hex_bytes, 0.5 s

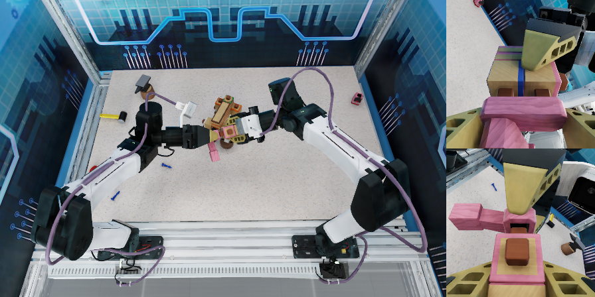R 9 678 442, -92 39 -2, -25 -56 79, 31. L -43 684 429, 98 18 12, 21 -83 -51, 60. Camera 933, -2 87 49, 100 2 0

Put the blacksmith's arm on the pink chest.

800800800800800800D0282880288D8008008007E4
